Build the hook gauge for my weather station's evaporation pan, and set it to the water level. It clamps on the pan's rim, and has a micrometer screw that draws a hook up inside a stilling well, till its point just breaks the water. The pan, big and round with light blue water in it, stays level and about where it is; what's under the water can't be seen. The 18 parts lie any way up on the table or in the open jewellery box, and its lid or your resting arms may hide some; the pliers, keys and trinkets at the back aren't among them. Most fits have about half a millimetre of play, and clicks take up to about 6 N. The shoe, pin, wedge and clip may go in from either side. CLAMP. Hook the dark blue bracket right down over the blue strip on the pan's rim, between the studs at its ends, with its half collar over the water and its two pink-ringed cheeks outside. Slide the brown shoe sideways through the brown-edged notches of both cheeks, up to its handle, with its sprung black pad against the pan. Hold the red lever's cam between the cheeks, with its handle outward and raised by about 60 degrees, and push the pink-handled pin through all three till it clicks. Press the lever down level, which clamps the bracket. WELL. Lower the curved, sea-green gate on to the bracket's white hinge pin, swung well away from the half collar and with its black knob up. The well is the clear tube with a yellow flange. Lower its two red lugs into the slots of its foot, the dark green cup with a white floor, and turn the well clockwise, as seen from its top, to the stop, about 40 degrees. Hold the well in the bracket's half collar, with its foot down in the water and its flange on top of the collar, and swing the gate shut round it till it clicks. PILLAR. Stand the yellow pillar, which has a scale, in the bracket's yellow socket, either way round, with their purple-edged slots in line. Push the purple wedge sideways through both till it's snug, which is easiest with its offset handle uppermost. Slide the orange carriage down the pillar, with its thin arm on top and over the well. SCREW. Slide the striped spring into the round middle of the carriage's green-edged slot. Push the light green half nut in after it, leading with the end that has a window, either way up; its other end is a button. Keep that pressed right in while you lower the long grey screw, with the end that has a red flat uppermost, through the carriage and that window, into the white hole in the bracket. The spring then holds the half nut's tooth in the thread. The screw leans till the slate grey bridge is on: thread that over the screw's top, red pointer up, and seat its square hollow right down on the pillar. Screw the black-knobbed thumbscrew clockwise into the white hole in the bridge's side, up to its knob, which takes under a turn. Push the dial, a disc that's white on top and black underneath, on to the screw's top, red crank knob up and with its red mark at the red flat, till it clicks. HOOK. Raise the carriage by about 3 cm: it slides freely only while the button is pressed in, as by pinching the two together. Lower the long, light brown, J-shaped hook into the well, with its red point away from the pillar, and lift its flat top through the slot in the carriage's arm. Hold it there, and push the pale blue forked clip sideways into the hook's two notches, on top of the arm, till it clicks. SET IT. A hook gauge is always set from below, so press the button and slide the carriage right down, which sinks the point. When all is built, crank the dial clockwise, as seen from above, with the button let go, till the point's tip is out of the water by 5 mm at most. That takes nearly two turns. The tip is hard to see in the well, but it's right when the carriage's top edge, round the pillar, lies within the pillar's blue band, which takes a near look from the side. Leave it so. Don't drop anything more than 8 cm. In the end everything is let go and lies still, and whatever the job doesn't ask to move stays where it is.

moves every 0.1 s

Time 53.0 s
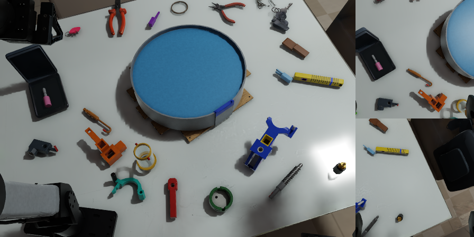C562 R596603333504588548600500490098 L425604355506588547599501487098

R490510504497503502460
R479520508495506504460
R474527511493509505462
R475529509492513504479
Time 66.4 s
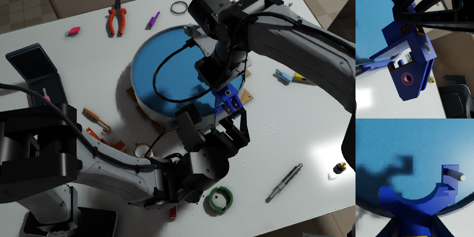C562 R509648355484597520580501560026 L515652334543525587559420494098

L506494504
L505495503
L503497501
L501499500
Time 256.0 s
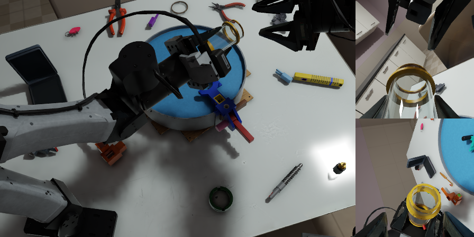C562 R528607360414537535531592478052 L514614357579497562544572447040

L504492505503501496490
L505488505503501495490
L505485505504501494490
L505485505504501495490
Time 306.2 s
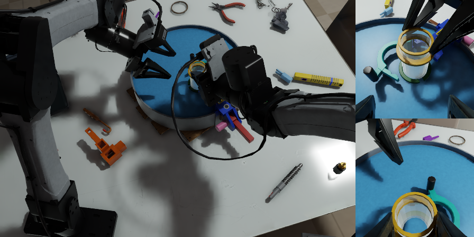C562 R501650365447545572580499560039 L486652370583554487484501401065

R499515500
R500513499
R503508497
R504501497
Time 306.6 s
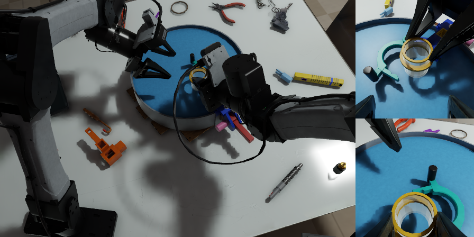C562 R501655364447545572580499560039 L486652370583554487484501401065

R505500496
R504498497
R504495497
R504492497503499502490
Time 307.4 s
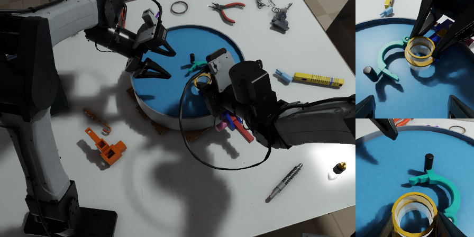C562 R504657363447544572580499560039 L486652370583554487484501401065

R501493497
R501493497
R501493497
R500493498
R500493500
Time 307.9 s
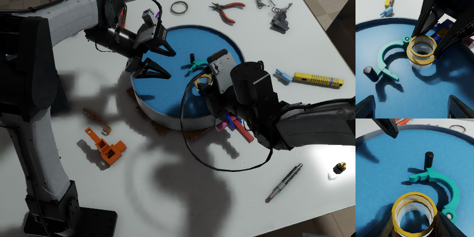C562 R504657362447545572580499560039 L486652370583554487484501401065

R499493500
R499493500
R499494500
R499495501
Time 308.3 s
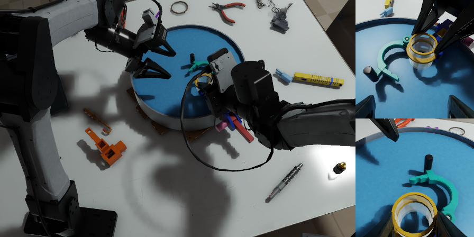C562 R504656362446544572580499560039 L486652370583554487484501401065

R499498501
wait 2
R499502501
R499504501
R499506501
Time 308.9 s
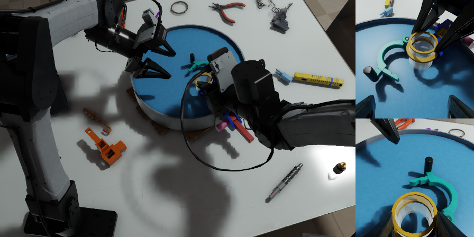C562 R504655362446543572580499560039 L486652370583554487484501401065

R499509500
R500511500
R501512499
R501513499
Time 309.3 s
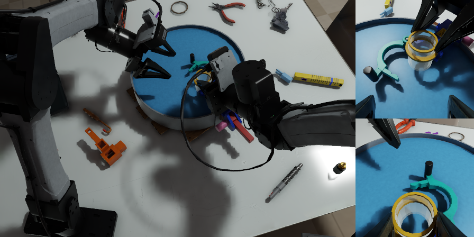C562 R504654362445541573580499560039 L486652370583554487484501401065

R501513499
R500512500
R500512500
R500512500
R500509500
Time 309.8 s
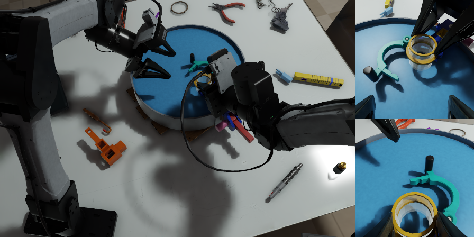C562 R504657362446543572580499560039 L486652370583554487484501401065

R500504500
hold
hold
hold
L502499500494496503460
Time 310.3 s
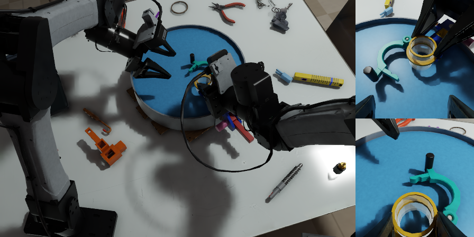C562 R504657362446543572580499560039 L486652370583554487484500401055

L505498501488492505460
L506497503483488508460
L507499502480486510474
L505501502478485511488
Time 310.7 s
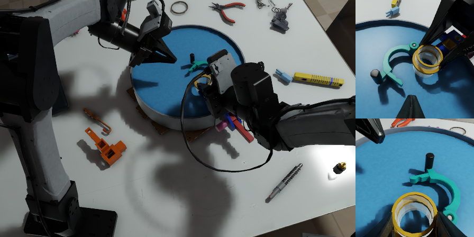C562 R504657362446543572580499560039 L488650372582556488494487401000

L504503502477484512500
L503503503478483512500
L504503503478482512500
L504502503478482512500
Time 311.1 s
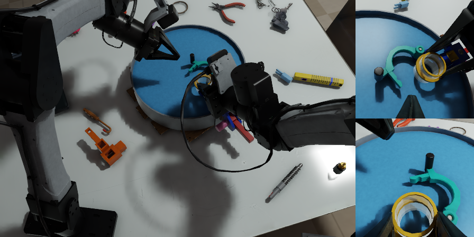C562 R504657362446543572580499560039 L490649374579561489511468406000

L503503503478481512500
L503503503479481512500
L503503502479481512500
L503503502479480512500
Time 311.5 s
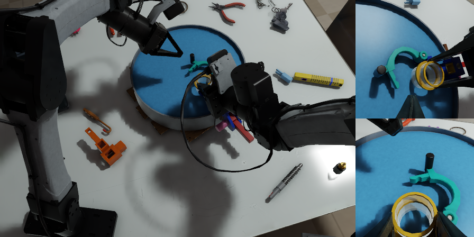C562 R504657362446543572580499560039 L491648375576565489528453416000

L503503503480480512500
L502503503480479511500
L503503503481479511500
L503503503481479511500
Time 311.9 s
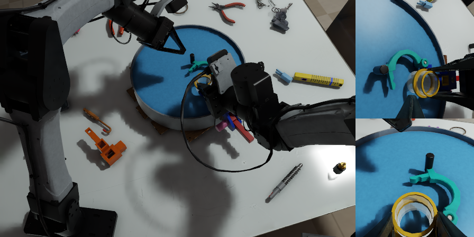C562 R504657362446543572580499560039 L493647376572569491548441435000

L503503503481479511500
L502504503481478511500
L502504503482477511500
L502504503482477511500
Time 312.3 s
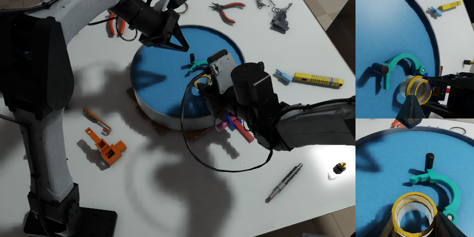C562 R504657362446543572580499560039 L495647377568573492564436457000

L502503504483477510500
L502504504483477510500
L502504504483477510500
L502505504484476510500
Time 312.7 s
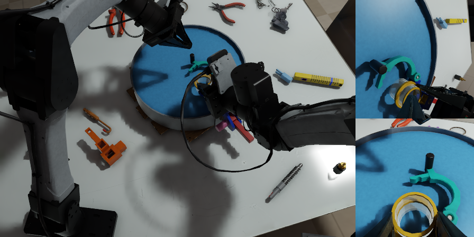C562 R504657362446543572580499560039 L496646379566575494573435479000

L502505504484476510500
L502505504485475509500
L502504505485475509500
L502505505485475509500
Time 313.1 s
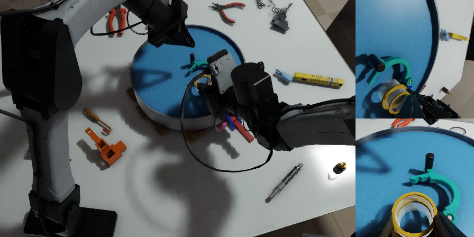C562 R504657362446543572580499560039 L498646380562578497578439509000

L502505507486475509500
L501507505486475509500
L501508505486474509500
L501508505486474508500
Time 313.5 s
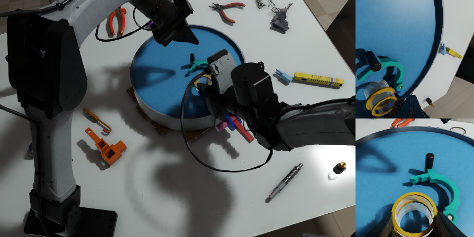C562 R504657362446543572580499560039 L500646381559581499576445535000

L502509506486474508500
L502511506487473508500
L502513506487473508500
L502516507488473508500
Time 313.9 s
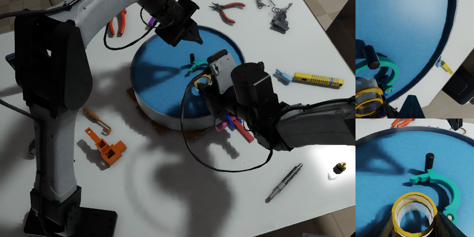C562 R504657362446543572580499560039 L502648382555584501567455559000

L502519509488473508500
L501521508491478507500
L499521507493484506500
L497519504495488506500
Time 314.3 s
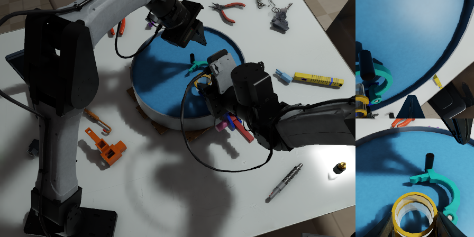C562 R504657362446543572580499560039 L504653384552585503556463574000

L496520502496491506500
L496519501497493506500
L496520499497494507500
L495522498496495507500
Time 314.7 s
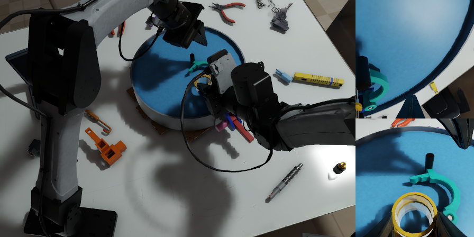C562 R504657362446543572580499560039 L505655385552586504552465578000

L495523498496495507500
L495520499497496506500
L495516498499497506500
L495513498499498506500
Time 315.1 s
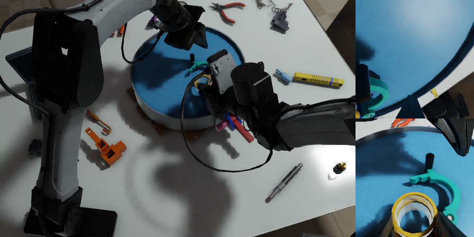C562 R504657362446543572580499560039 L505657386551586504550467580000

L494513497499498506500
L494513496499498506500
L494513496499498506500
L494512496499498505500
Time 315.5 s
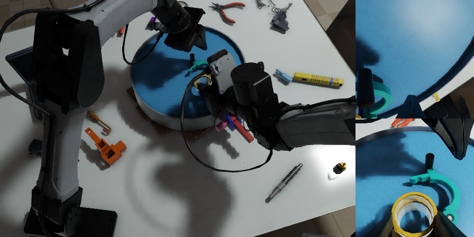C562 R504657362446543572580499560039 L504659385548587504551468580000

L496507498499499503500
L497504499
hold
hold
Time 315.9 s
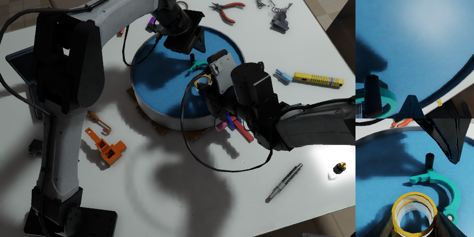C562 R504657362446543572580499560039 L503660385546589504551470581000

hold
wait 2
L493500500500499500500
L486500500
L483498496499497500500
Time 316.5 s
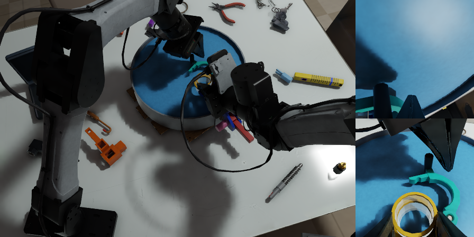C562 R504657362446543572580499560039 L502664382545589501551474582000

L482491495499495499500
L483483496496490498500
L486477498493486497500
L489476496489483497500
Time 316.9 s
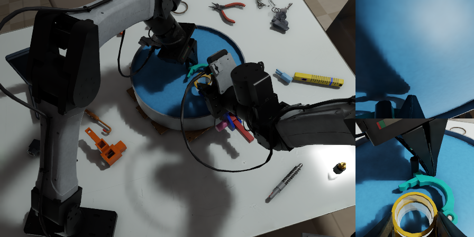C562 R504657362446543572580499560039 L498666380543590498546480586000

L489478496487481497500
L492478496487482496500
L495477495487484496500
L496477495489490497500
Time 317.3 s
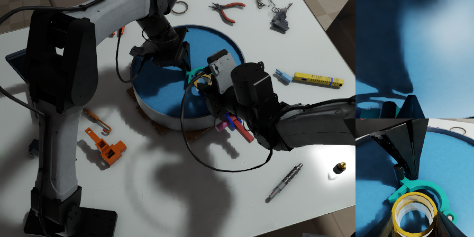C562 R504657362446543572580499560039 L493666374540591487530501595000

L498478497492495497500
L500482499494498497500
L501488502497499496500
L501492502499499496500
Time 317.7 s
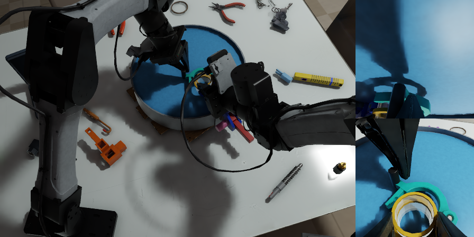C562 R504657362446543572580499560039 L493663371540590481529508596000

L501493500499499496500
L501493497499499497500
L501493494499499497500
L500493492499499497500
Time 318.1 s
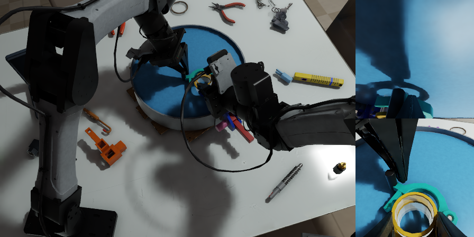C562 R504657362446543572580499560039 L492664369539590479528510595000

L502489495500499496500
L503485499501499496500
L503482501502499495500
L503482501502499495500
L503482501502499495500
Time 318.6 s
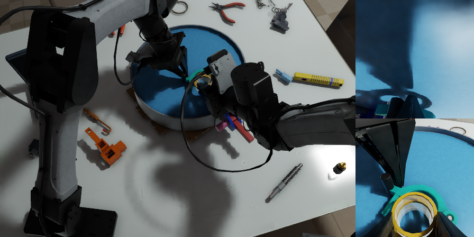C562 R504657362446543572580499560039 L492665368539589478528511595000

L504482501503499495500
L503484501502500496500
L502489501
L501495501
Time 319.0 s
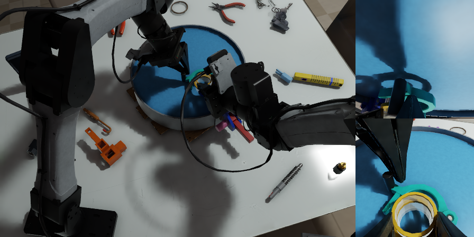C562 R504657362446543572580499560039 L493661368542588480528509596000

L500498502
L500498502
L499498502
L499498502
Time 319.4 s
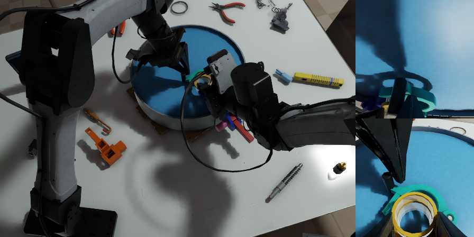C562 R504657362446543572580499560039 L493661368542588479528509596000

L500498503
L500498503
L500500502
hold
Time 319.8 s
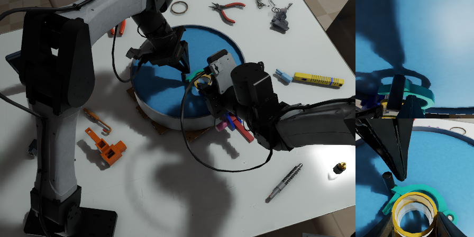C562 R504657362446543572580499560039 L493661369543588480528508596000

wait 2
L499503495
L500504490
L500508485
L500511482
L501511482
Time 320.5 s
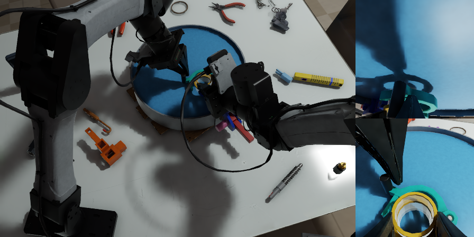C562 R504657362446543572580499560039 L492662368543588481528506596000

L502509482
L504506482
L505504481
L505503481
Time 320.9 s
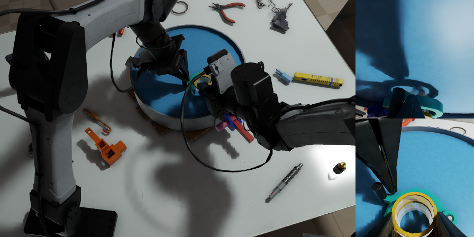C562 R504657362446543572580499560039 L493663364543588481528507596000

L504504482
L504504484
L504505484
L505505483
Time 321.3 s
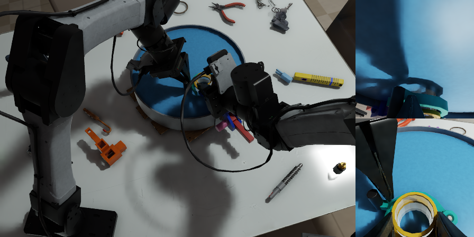C562 R504657362446543572580499560039 L494663362543588481528507596000

L504504484
L503504487
L502504489
L502506489
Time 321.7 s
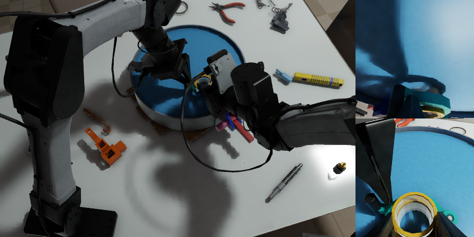C562 R504657362446543572580499560039 L494663361544588481527507596000

L502506489
L501506489
L500505490
L500504493
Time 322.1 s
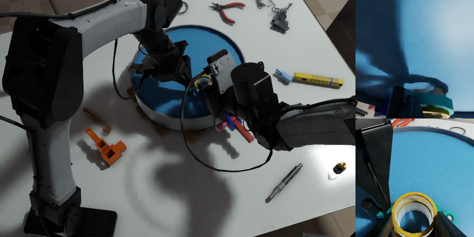C562 R504657362446543572580499560039 L495663360544588482527507596000

L500504495
L500503497
L499503497
L499503497
L500503497
L500503497
L500503497
L500503497
L500503497
L500503498
L500503498
L500503498
L500502498
L500502498
L500502498
L500502498
L500502498
L496502505
L493502511
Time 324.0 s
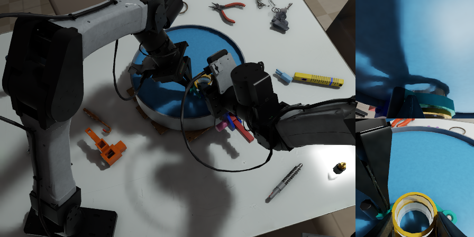C562 R504657362446543572580499560039 L495663360543588481527507596000

L489496515
L485490520
L482480521
L481472523
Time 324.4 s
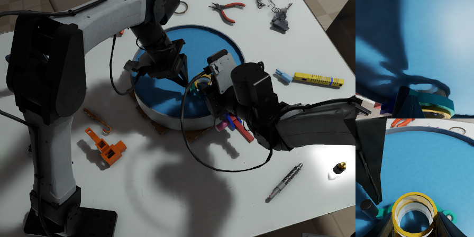C562 R504657362446543572580499560039 L491661359540588475528514595000

L488476522504500497500
L496483526508499495500
L498488527508499495500
L498489525507498496500
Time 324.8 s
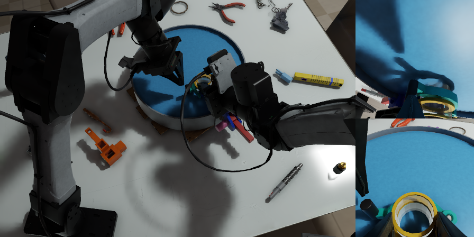C562 R504657362446543572580499560039 L489659359539588473529516594000

L498489526507498496500
L498489526507498496500
L498491520506498496500
L499495512504499497500
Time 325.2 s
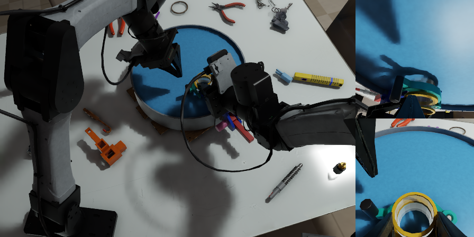C562 R504657362446543572580499560039 L488657363541589478528511595000

L501497506
L502497504
L502498503
hold
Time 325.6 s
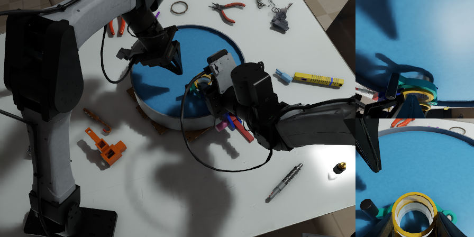C562 R504657362446543572580499560039 L489656365542588479528509596000

hold
hold
hold
R500500500500500500514
R500500500500500500512
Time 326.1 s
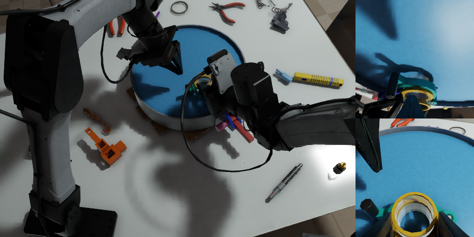C562 R504657362446543572580499560046 L489656365542588479528509596000

R500500500500500500508
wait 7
R507494490
R511490481
R515487476
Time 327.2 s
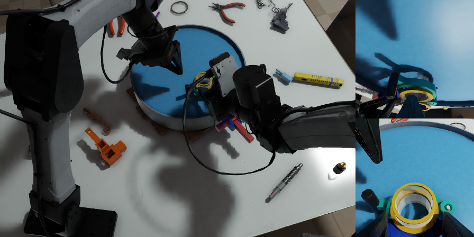C562 R506658359447545572580499560051 L489656365542588479528509596000

R512484482
R513485487500502502500
R515490488497503502500
R516491489497504503500
